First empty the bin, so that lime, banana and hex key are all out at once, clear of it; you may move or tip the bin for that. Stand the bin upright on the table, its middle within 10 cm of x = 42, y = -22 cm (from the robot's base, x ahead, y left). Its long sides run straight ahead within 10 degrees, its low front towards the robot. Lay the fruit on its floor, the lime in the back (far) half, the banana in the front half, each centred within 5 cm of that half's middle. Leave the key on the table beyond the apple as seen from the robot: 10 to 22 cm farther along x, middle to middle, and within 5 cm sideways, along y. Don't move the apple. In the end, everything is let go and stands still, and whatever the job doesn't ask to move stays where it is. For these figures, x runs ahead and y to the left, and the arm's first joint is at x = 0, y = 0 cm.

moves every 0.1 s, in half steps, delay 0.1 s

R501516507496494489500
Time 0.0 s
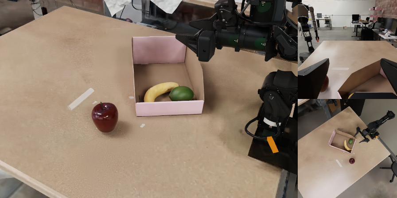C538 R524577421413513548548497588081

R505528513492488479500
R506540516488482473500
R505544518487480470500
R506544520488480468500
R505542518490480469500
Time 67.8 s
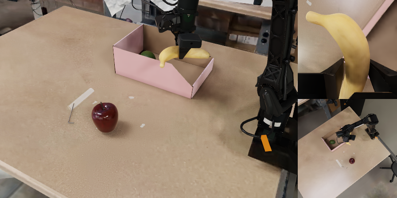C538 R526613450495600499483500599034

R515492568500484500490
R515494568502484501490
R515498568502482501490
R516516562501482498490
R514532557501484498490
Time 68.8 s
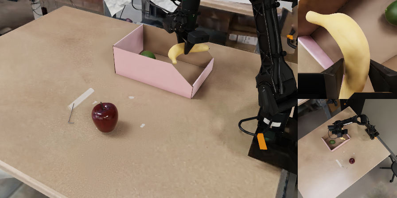C538 R531626475495600497456500590034

R500566504500484500490
R500540500500490500490
R500534500500492500490
R499536502501490498490
R502540501500492500490
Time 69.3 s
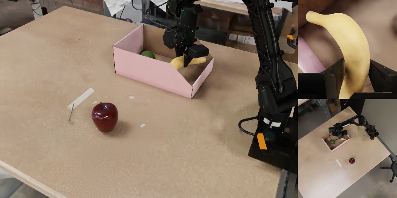C538 R531639475495600496447500585034

R501530503500494500490
R501522503500496500490
R499518502
R500514500
R500512500500498500490
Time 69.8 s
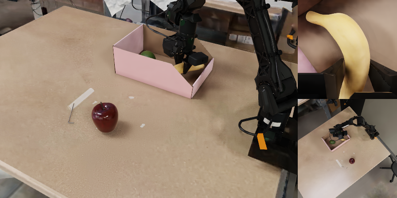C538 R531645475495600496443500582034

R500510500
R500512500
R499510502
R499508502
R500504500500498500516
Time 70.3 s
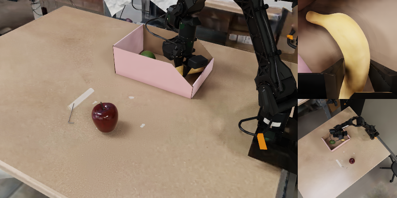C538 R531648475495600496442500582034

R500502500500498500516
R500502500500500500513
hold
hold
hold
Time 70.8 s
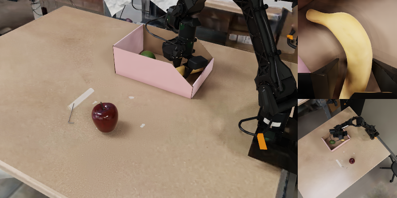C538 R531649475495600496442500581049

R501480503
R504460502
R506426501
R509404500
R515388496
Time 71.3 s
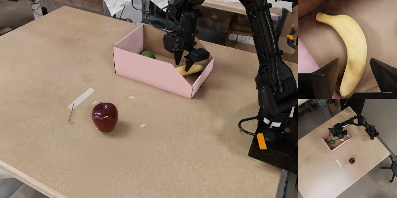C538 R532636476495600496442500581049

R519384491
R523384488
R522386486
R522408486
R518428489
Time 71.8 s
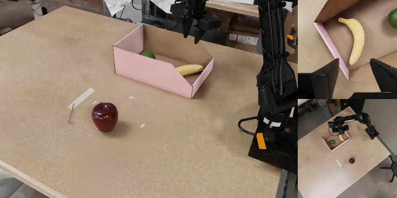C538 R536611473495600496442500581049

R510462493
R503486497
hold
hold
hold
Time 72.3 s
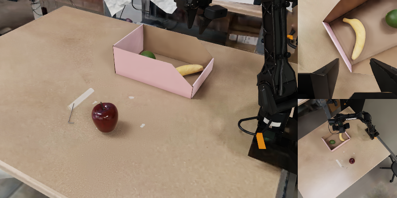C538 R538604472495600496442500582049

hold
hold
hold
hold
hold
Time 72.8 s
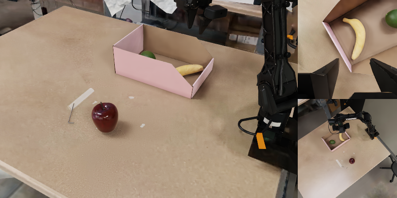C538 R538604472495600496442500582049

hold
hold
hold
hold
hold
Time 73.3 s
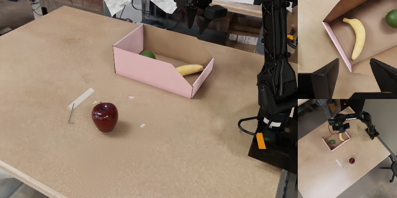C538 R538604472495600496442500582049

done
